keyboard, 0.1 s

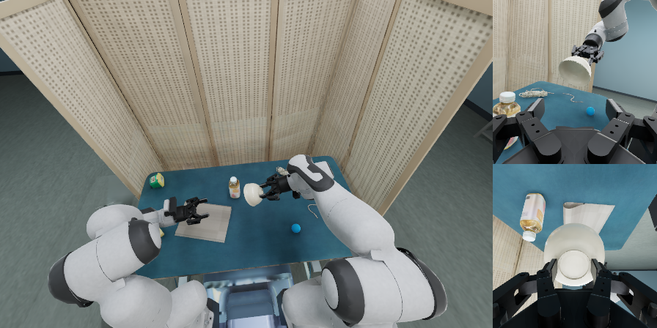R 59 815 505, -80 60 7, -8 2 -100, 47. L -217 859 444, 97 0 26, 26 -19 -95, 85. Camera 1123, -2 77 64, 100 3 0

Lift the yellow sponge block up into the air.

R> d8 f3 s3 l2 x40 L> a14 f3 s3 k1 q1 j3
